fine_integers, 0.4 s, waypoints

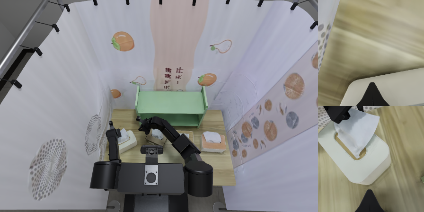R 387 123 190, -4 70 -72, 95 -19 -24, 0. L 378 325 86, 27 10 -96, 34 -94 0, 0. Camera -113 -35 1358, 52 1 -85, 2 -100 0
38722,12275,18992,-19596,-14557,-5512,0,37835,32492,8622,-30155,-5251,-4460,0

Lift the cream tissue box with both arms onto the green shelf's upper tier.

38814,12364,18496,-19599,-14624,-5512,0,35732,32411,8419,-30175,-5234,-4412,0
